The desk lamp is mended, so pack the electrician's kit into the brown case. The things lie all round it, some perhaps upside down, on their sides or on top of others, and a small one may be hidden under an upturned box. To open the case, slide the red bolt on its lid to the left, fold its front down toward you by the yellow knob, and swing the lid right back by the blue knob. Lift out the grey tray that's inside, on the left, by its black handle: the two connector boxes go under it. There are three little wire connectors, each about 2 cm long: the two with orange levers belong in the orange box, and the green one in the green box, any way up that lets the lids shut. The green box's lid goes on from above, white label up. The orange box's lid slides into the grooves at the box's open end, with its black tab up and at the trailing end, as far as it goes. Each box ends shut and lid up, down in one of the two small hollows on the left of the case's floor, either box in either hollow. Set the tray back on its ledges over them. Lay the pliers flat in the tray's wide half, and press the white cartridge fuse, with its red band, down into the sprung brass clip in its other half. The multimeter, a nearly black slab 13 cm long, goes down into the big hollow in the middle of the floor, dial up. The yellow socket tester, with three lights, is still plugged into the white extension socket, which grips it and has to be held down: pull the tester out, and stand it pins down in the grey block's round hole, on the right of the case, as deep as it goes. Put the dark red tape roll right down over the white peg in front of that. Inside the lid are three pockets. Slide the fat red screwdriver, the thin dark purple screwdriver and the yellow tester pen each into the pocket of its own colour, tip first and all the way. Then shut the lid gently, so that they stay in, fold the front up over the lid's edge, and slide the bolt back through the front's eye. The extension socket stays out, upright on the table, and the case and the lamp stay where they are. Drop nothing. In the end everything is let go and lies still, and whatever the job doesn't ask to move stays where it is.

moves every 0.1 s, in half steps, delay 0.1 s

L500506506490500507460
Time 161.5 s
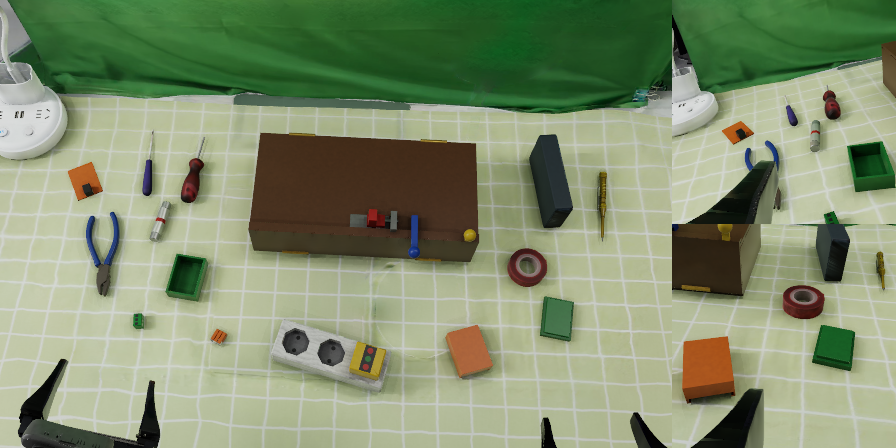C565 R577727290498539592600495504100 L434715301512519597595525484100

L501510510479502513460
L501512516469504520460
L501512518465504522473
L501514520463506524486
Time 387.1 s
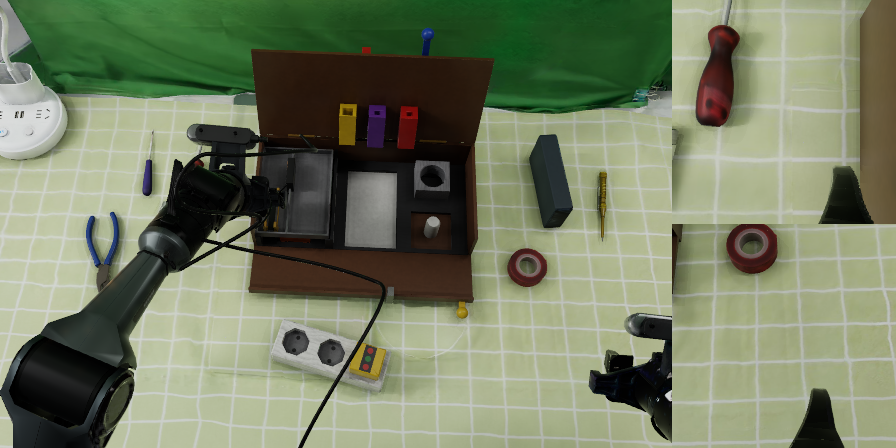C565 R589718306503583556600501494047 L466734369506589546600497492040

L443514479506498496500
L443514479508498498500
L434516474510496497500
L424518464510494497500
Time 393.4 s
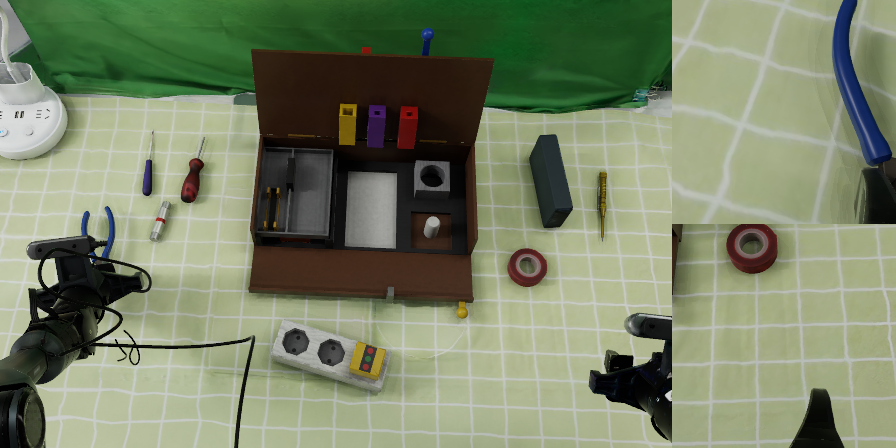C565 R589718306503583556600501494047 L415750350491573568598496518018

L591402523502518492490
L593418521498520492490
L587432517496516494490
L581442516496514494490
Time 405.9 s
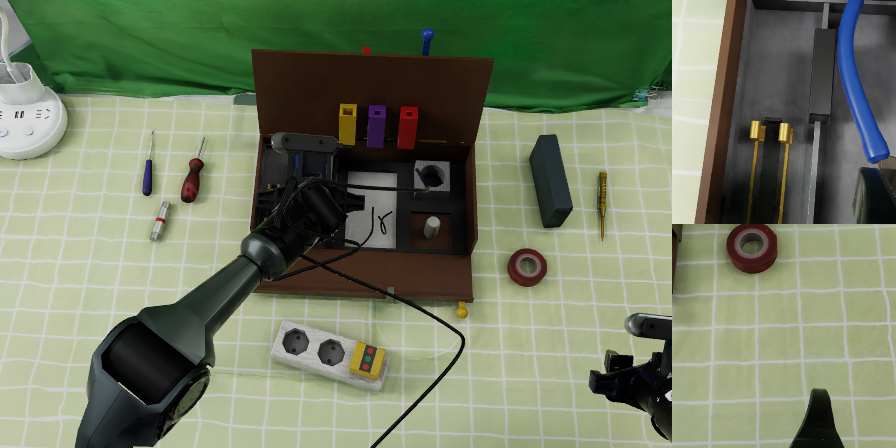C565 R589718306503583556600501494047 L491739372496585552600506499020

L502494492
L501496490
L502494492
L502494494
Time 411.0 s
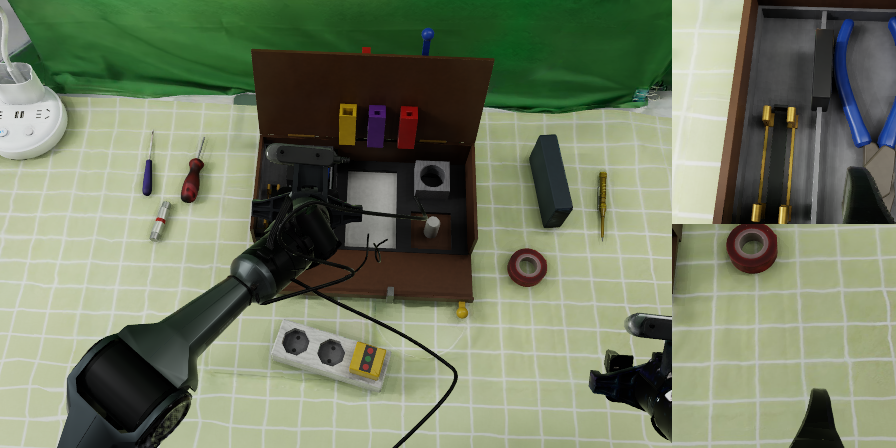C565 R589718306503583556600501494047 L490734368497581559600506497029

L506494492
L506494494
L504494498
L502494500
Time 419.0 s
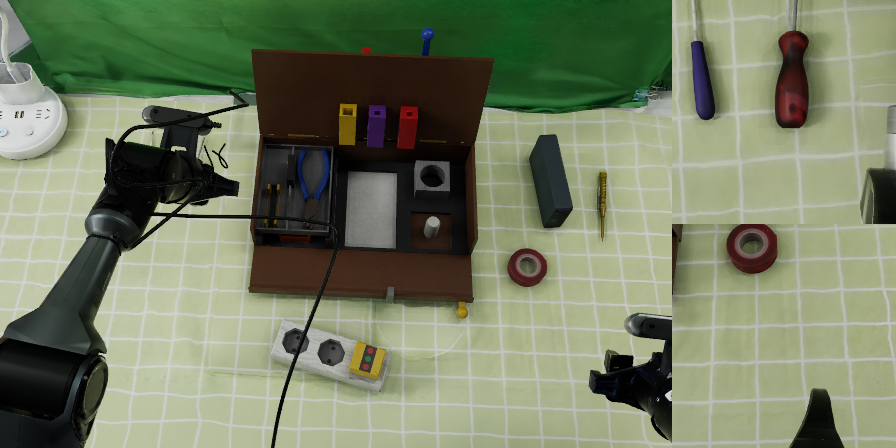C565 R589718306503583556600501494048 L454730372507592538599498485013

L572514494490488503490
L570518496492488502490
L562520497494488502490
L536512498496492502490
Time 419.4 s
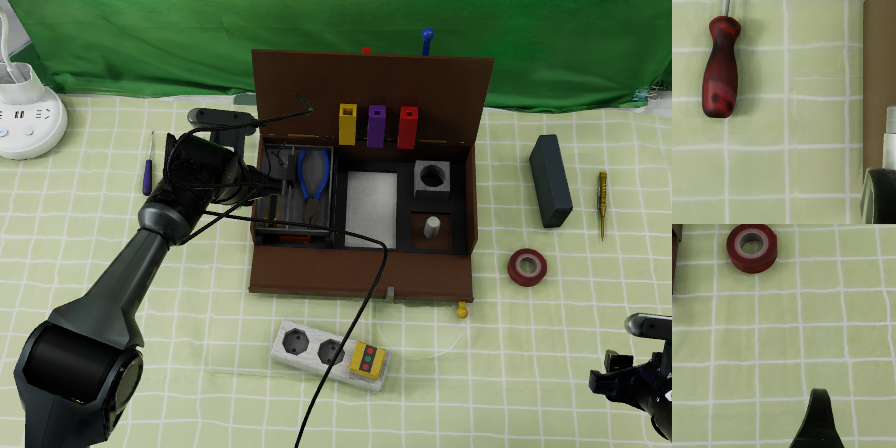C565 R589718306503583556600501494048 L469733371505594534600498491013

L526512499496494502490
L520512501496494502490
L522514501498494502490
L520514499498496502490
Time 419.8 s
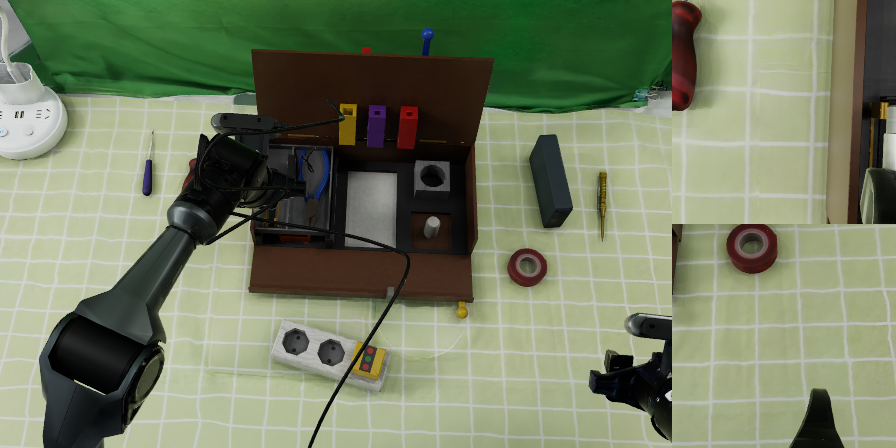C565 R589718306503583556600501494048 L475736371504595532600498494013

L510506499
L500506500
L496508500
L494512500
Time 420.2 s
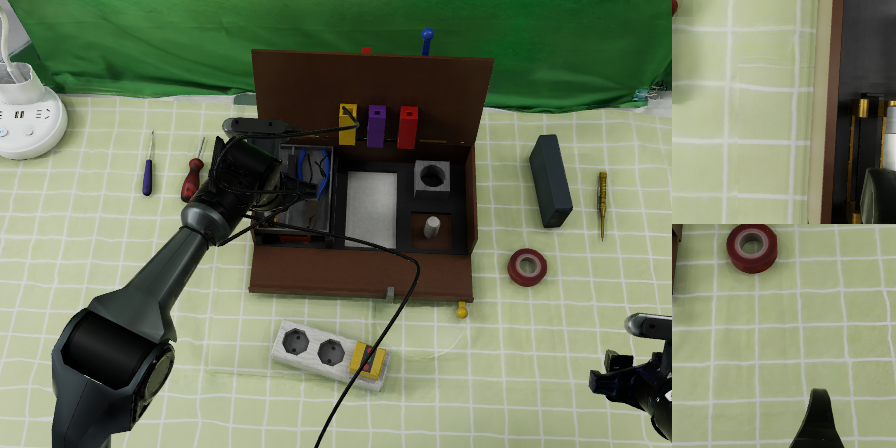C565 R589718306503583556600501494048 L477738371503595531600498495013

L496518500
L496520500
L496520500
L494512500
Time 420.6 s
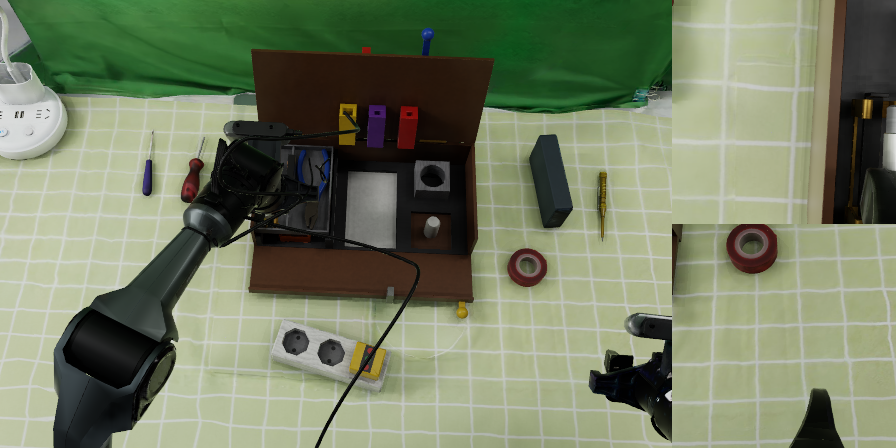C565 R589718306503583556600501494048 L477740371503595531600498495013

L494506500
L494504500
L494504500
L494502500
L494502500
L494502500
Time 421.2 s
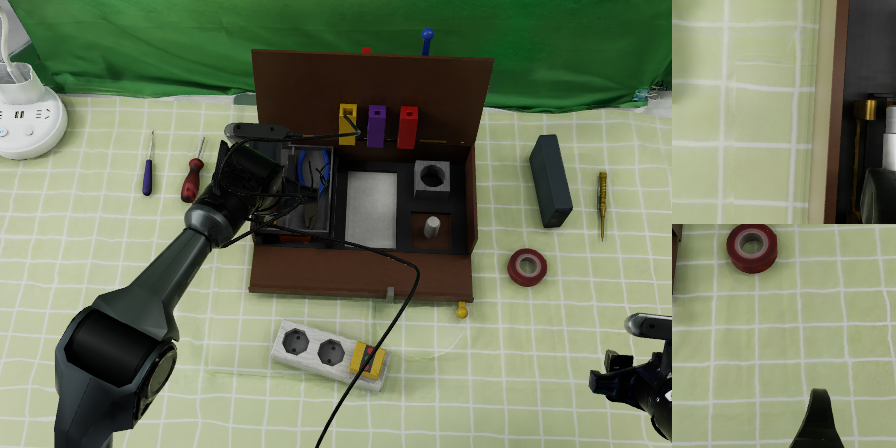C565 R589718306503583556600501494048 L477741371503595531600499495013

L496502500
hold
hold
hold
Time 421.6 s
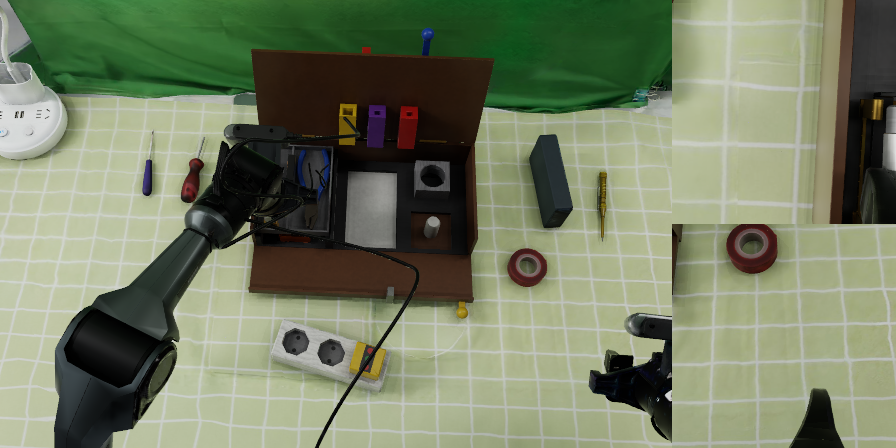C565 R589718306503583556600501494048 L477742371502595531600499495014

hold
L498500498500498500490
L498504494
L500508494
L502510496
L500514498
L500516498
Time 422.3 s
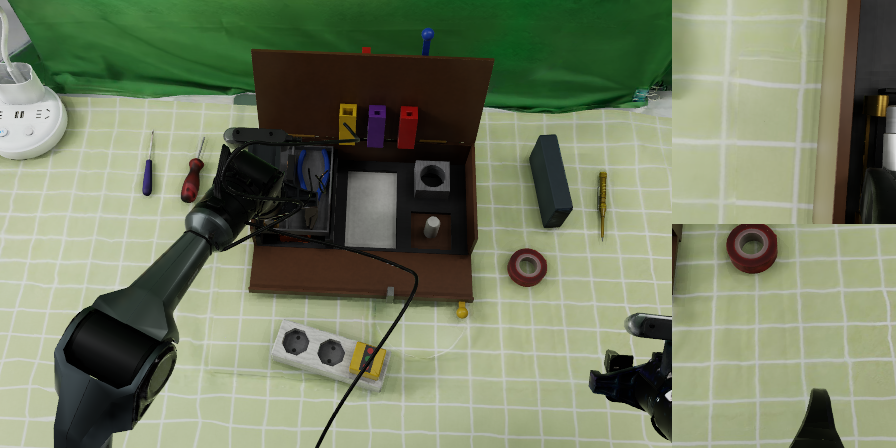C565 R589718306503583556600501494048 L476743370502595532600499496014

L500520496
L500524496
L498524494
L498522494
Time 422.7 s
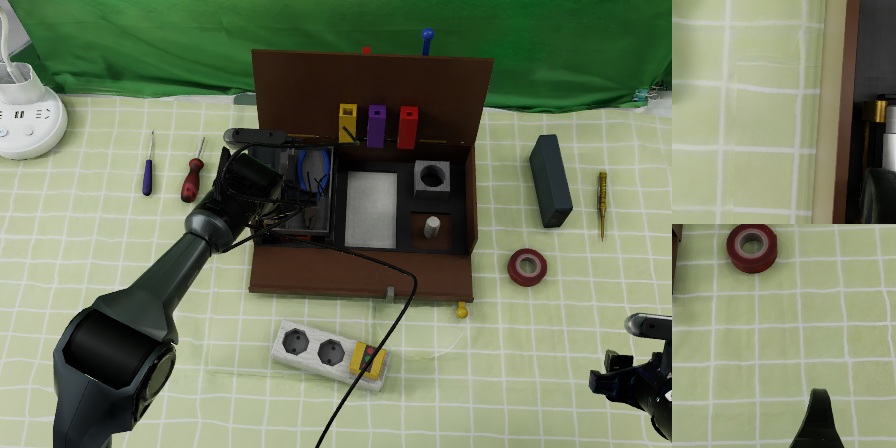C565 R589718306503583556600501494048 L477743371503594534600498496014

L498520492494498504490
L498520492494498504490
L498518496494498502490
L496518500494500502490
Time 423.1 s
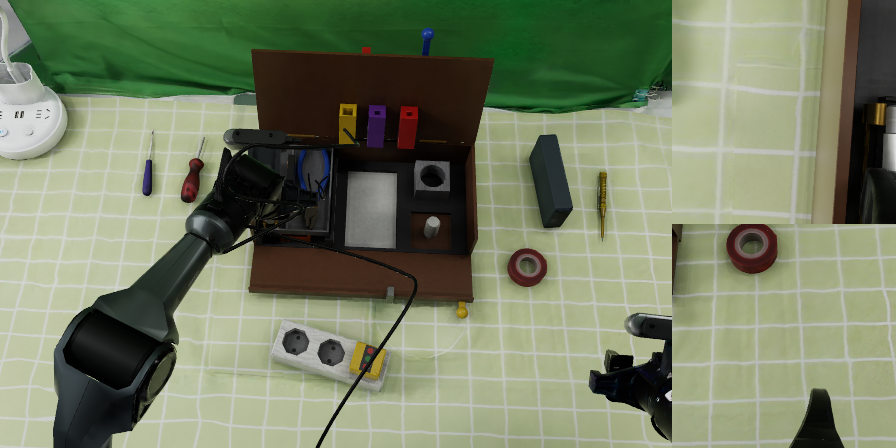C565 R589718306503583556600501494048 L477744371502594534600499497014

L496516504494500502490
L496514506494500502490
L498508504
hold
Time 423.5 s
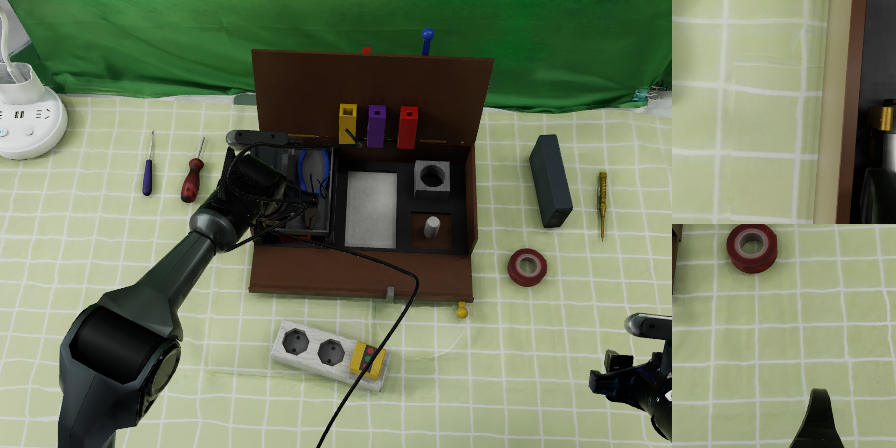C565 R589718306503583556600501494048 L477746371501595532600500496014

L500500502504500500490
L500500502508500500490
L500502502512500499490
L500504502514500499490
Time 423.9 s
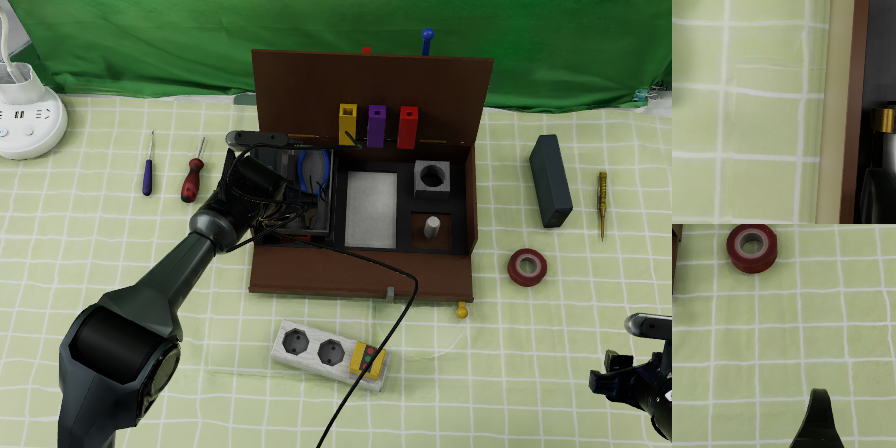C565 R589718306503583556600501494048 L476746372501594534600500496014

L500504502514500499490
L500504502514500499490
L500504502510500499490
hold
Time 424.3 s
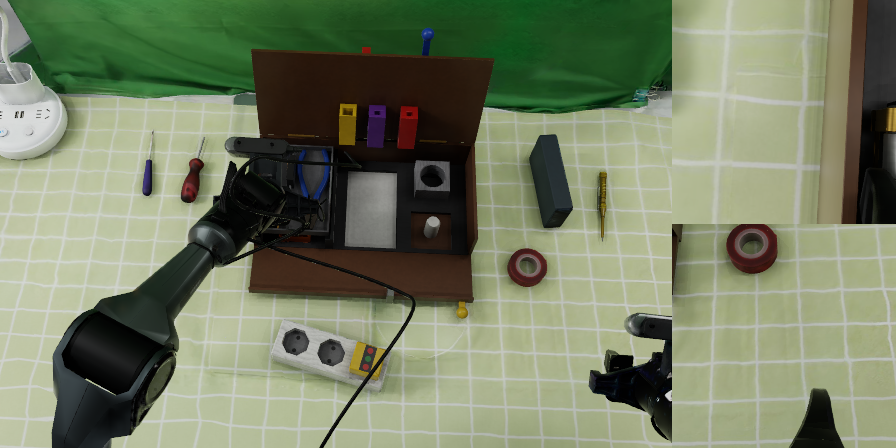C565 R589718306503583556600501494048 L476747372502591541600500496014

hold
hold
hold
L500498500
L500496498
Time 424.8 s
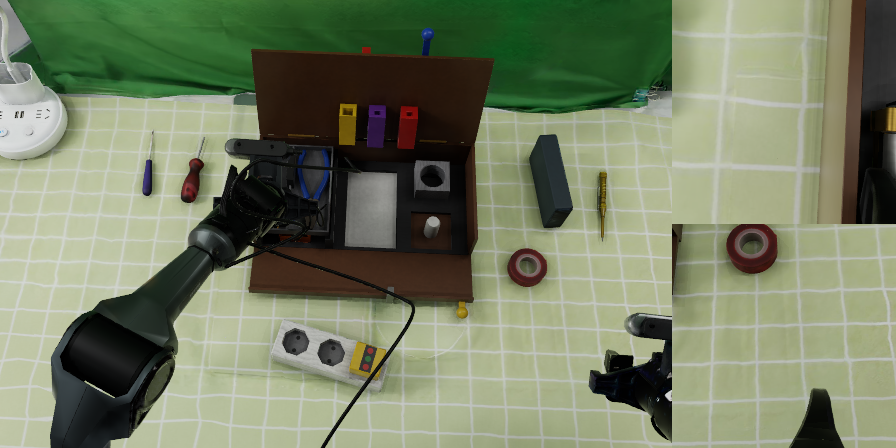C565 R589718306503583556600501494048 L476747372502590543600500496014

L500496500500498500514
L500498500500498500509
L500498500500500500505
L496498498
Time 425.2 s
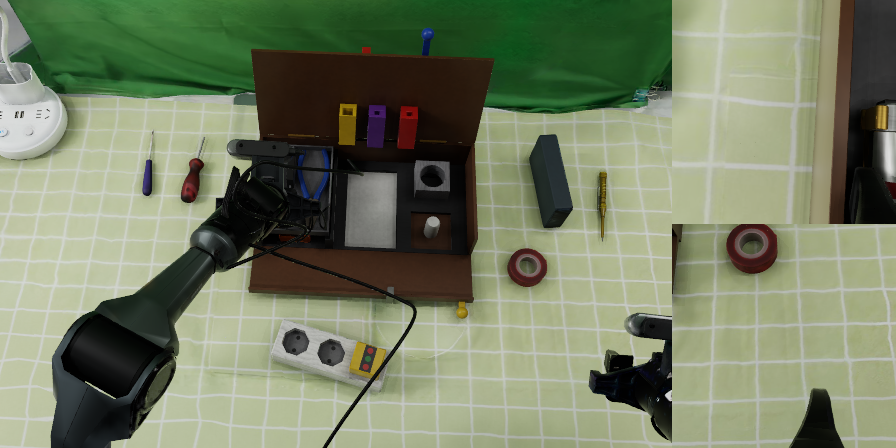C565 R589718306503583556600501494048 L477747371502590543600500496022

L496498498
L496498498
L496486494
L495476490
L495454484
L497438478
L499432476
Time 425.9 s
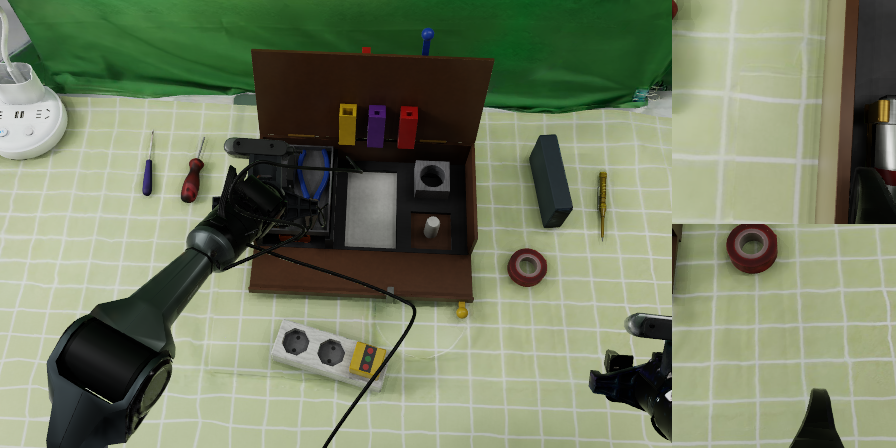C565 R589718306503583556600501494048 L476743370501590543600501496022

L503432480
L509452487
L512470493
L512482495
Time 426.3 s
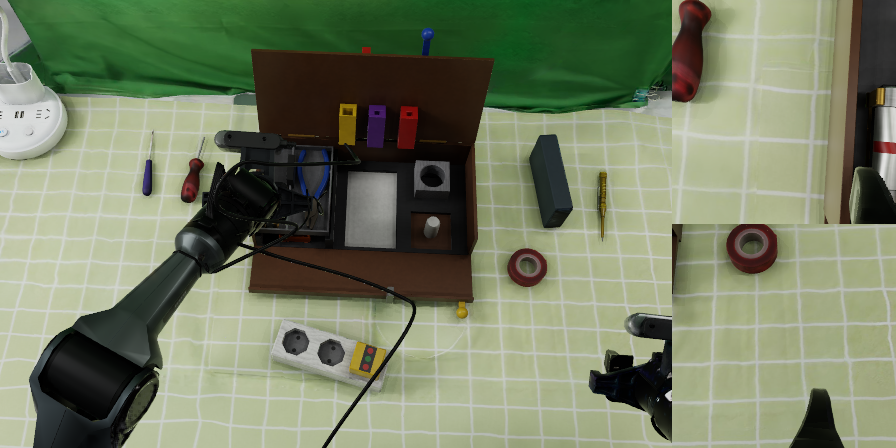C565 R589718306503583556600501494048 L474735368499590543600502497022

L512484497
L512484497
L512484497
L512486499
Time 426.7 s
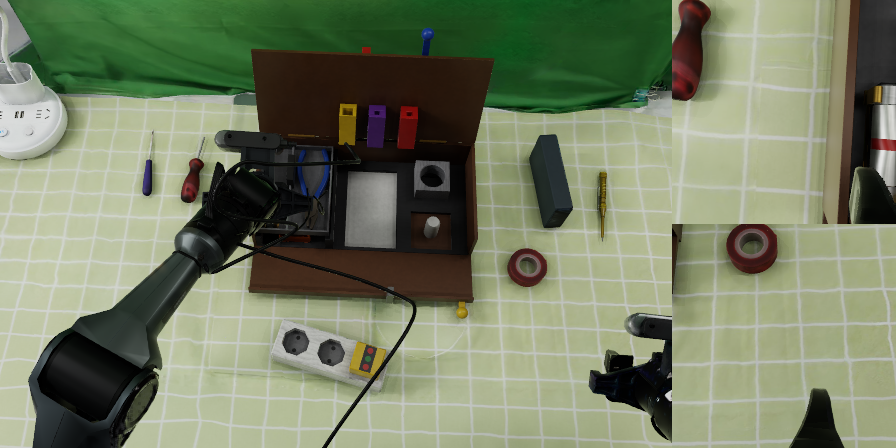C565 R589718306503583556600501494048 L475735368500591543600502497022

L508490500
L504496500
hold
hold
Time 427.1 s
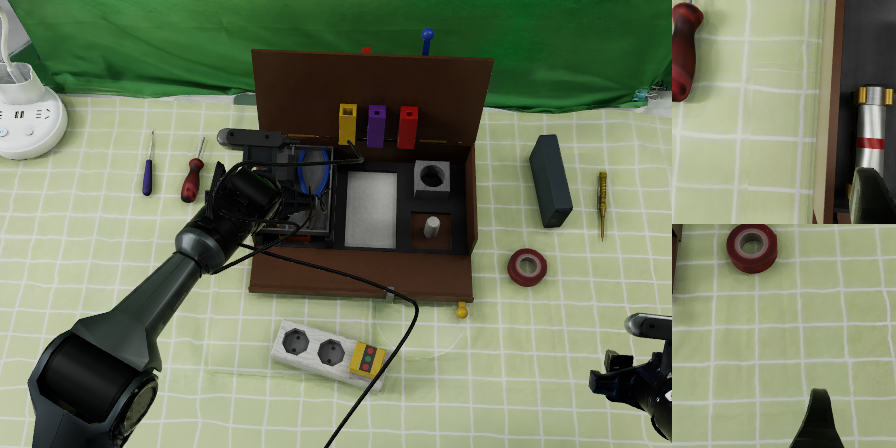C565 R589718306503583556600501494048 L476734367501590543600501496022

hold
R497506524500498498509 L483496485
R495512548502498498509 L464492470502500500500
R494512572502496498505 L447492455
R495512584 L441494451506500500500
R495512590504496498500 L435494452506498500500
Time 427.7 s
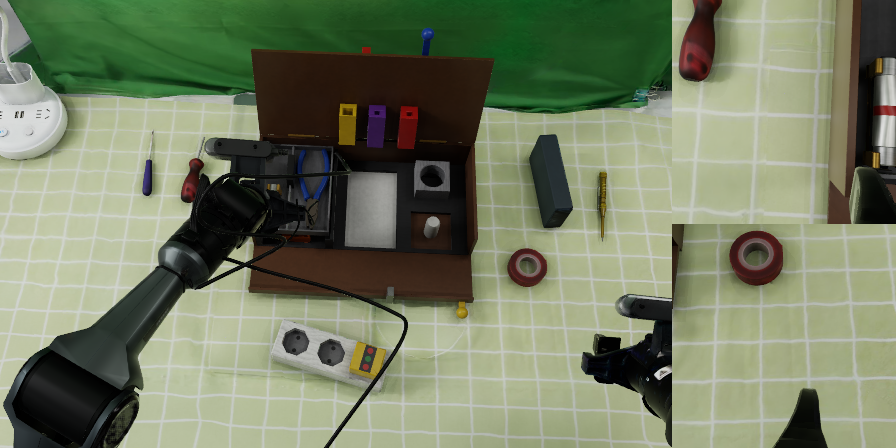C565 R588722316502584554600501496056 L470731360502590544600500496022

R497506562 L456498468
R495506562506498498500 L454496468506500500500
R494508570 L448496463
R493512585504496498500 L437494453506500502500
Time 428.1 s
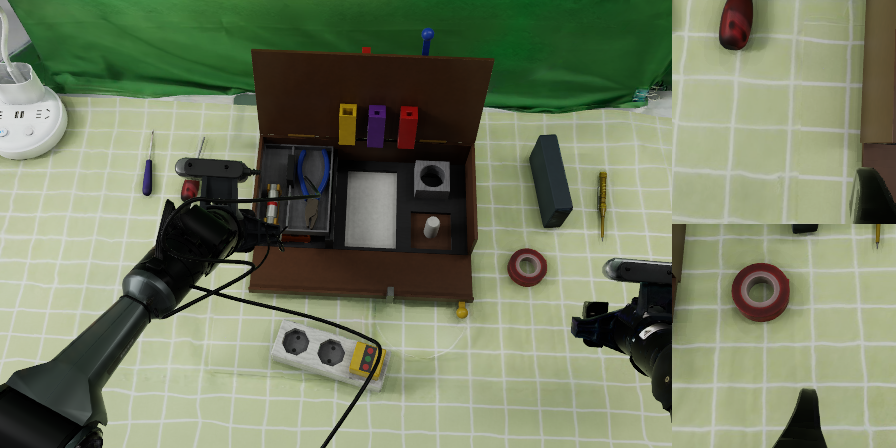C565 R587724325501583555600501496056 L464729354503589545600499496022

R495506562 L452496467
R494506564 L454498465
R492508573504496498500 L448496459506502502500
R491512587504494498500 L439494451
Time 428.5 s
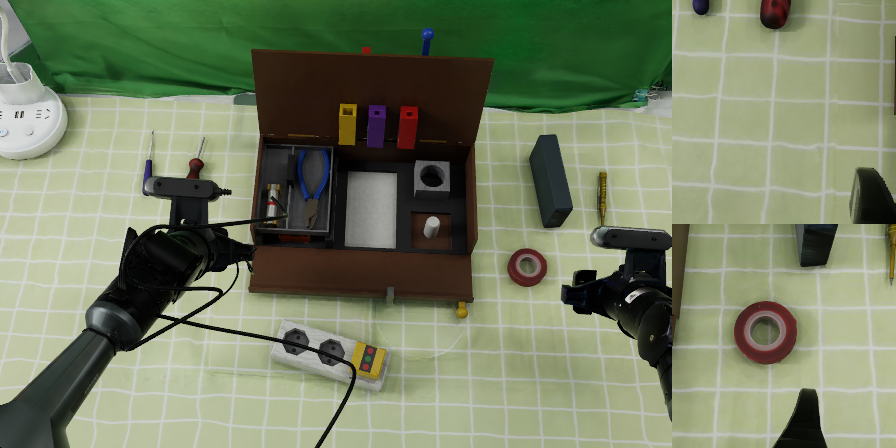C565 R587727336501583555600501498056 L456726347502588548600500496022

R493506562504496498500 L454498465
R493506562 L456498464504500500500
R492508571504496500500 L450496457
R491510585504494500500 L441494449504500500500
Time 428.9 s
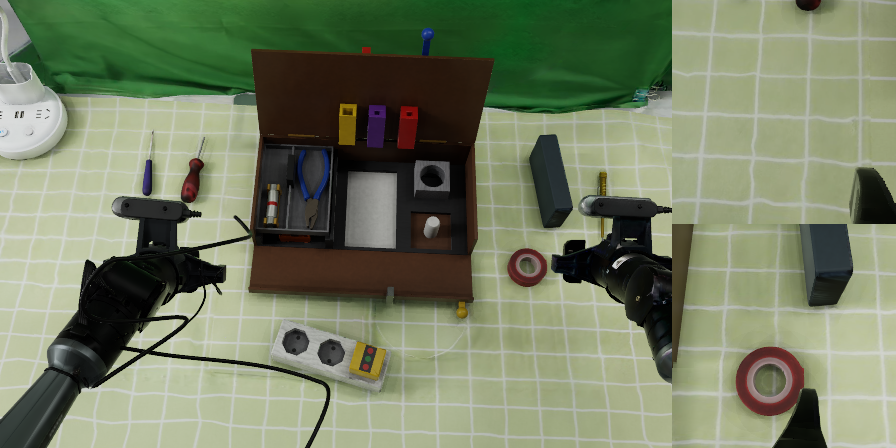C565 R586730349500583555600501499056 L447724339502586550600500495022

R493506562 L456498464
R491504559 L456500460504500500500
R490504565 L447498453
R488506573504496500500 L439494445504500500500
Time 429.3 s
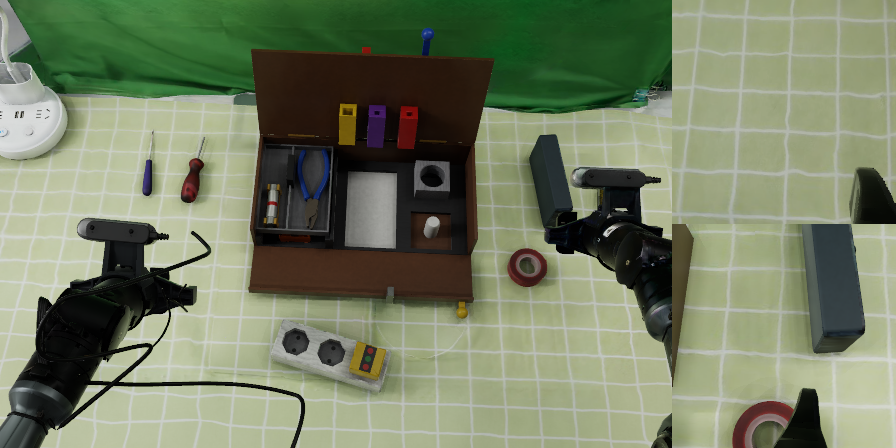C565 R585732359499583556600501501056 L440722332503585552600500495022

R489508561 L443494449
R490508543 L451500453502500500500
R492504531 L460504458
R493502524500496498500 L466506466
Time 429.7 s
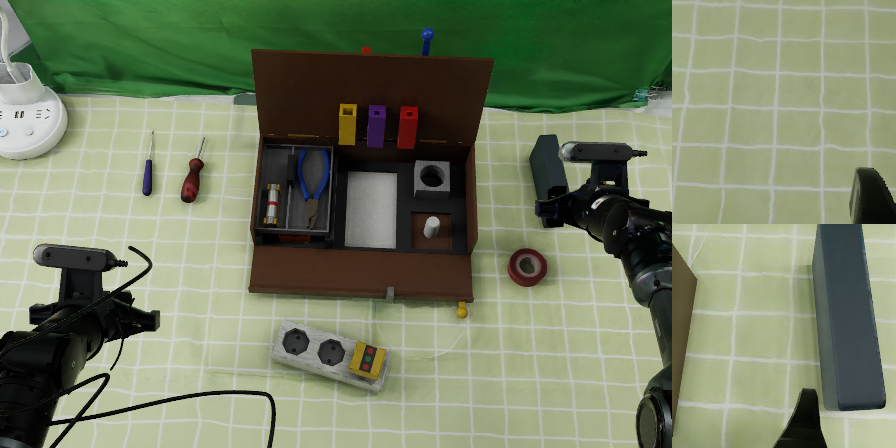C565 R584734369498582557600501502056 L432718325504583556600499494022

R495500518 L474508473
R495498510 L481510477
R494498502 L483510481498498500500
R496496500 L483510481
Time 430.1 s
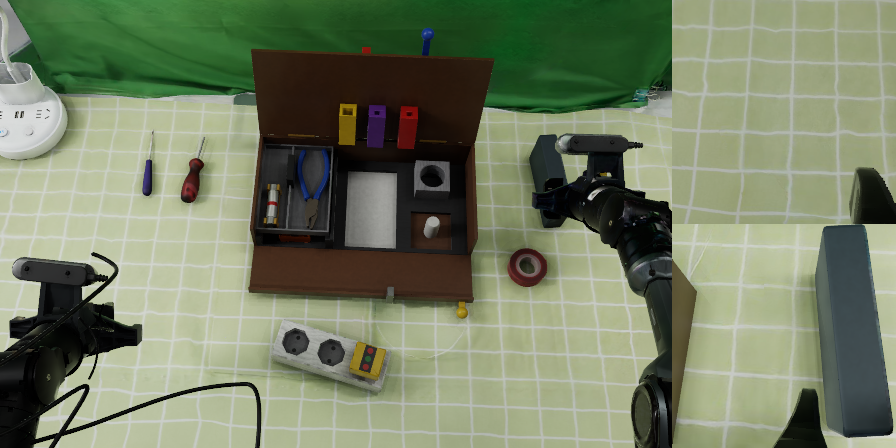C565 R583734372498582557600501503056 L428717321504583556600500494022

R496496500 L483510483
R496496500 L483510483
R496496500 L485510483
R498496500 L487512485
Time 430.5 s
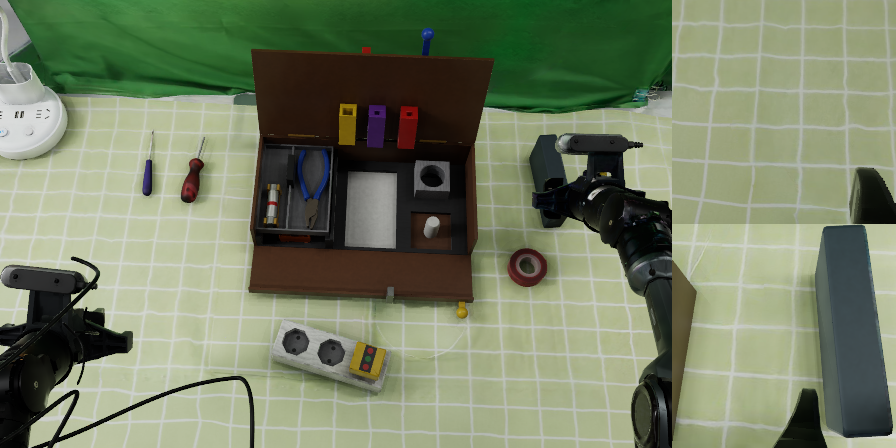C565 R583734372498582557600501503056 L426717319504582557600500494022

L491514488
L496514492
L498514494
L498514494
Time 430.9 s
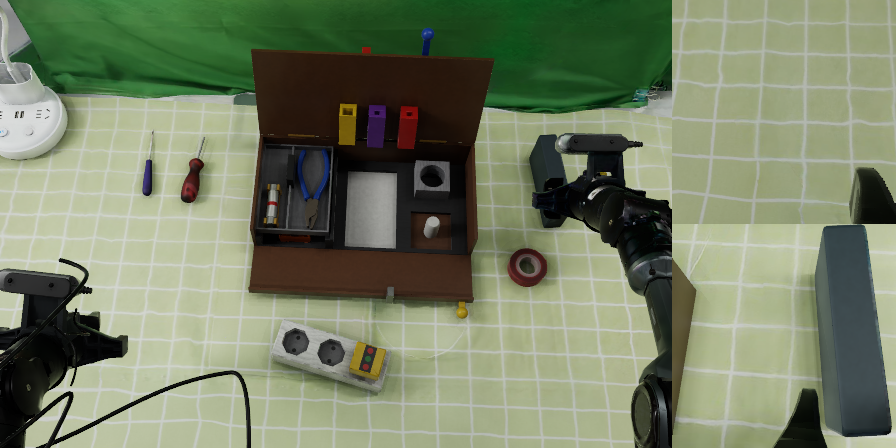C565 R583734372498582557600500503056 L425716318504582557600500494022

L498514494
L498510496
L498506498
hold
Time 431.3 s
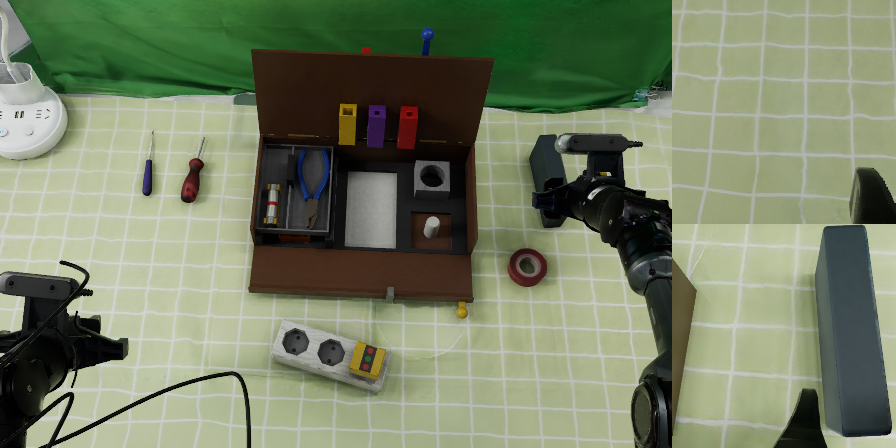C565 R583734372498582557600500503056 L425718317504583556600500494022

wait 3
R500516506
R501532514500496500500
R501544520
R501548522500494500500
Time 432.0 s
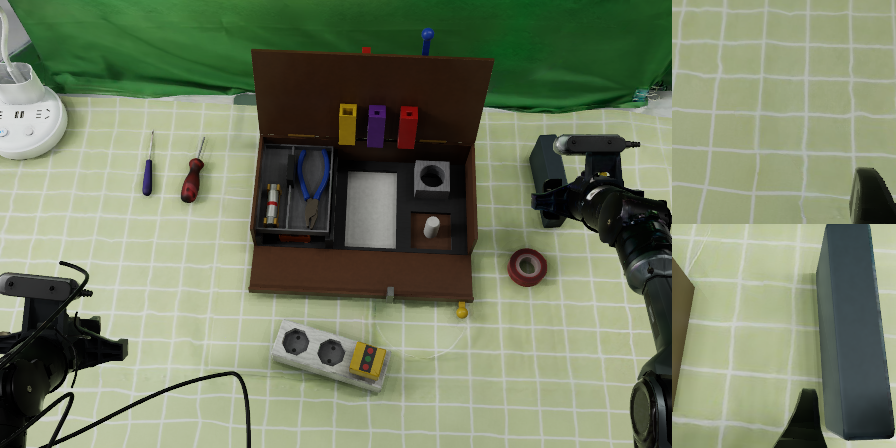C565 R583737372497583556600500505056 L424718317504583555600499494022

R499536518
R501528518
R503524516
R503522516
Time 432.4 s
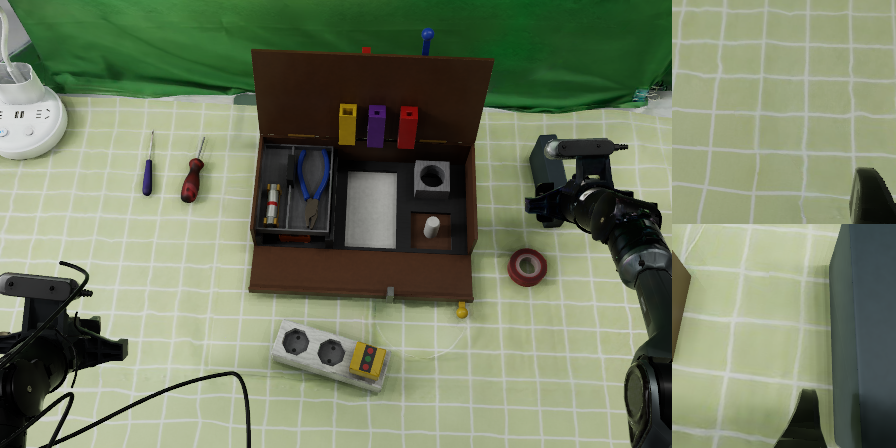C565 R583743375496583555600500508056 L424718317504583555600499494022

R503516512
R501514512
R501516512
R499518512
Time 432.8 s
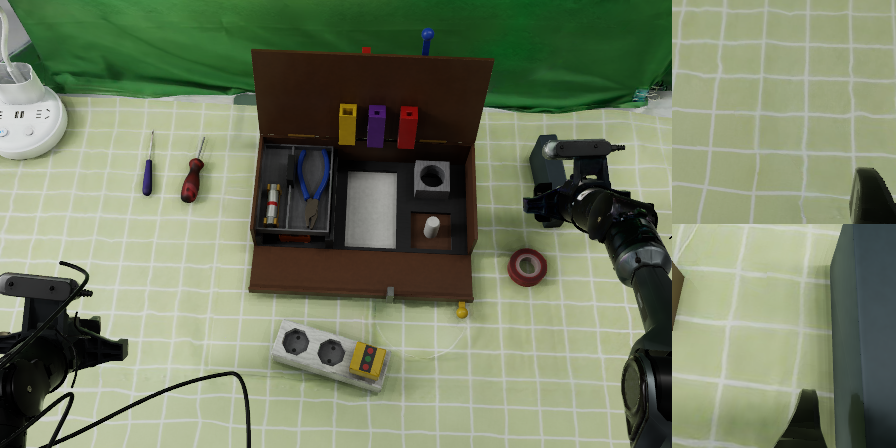C565 R583745376496583556600500508056 L424718317504583555600499494022

R499520512
R499514510
R500510508
R500506506
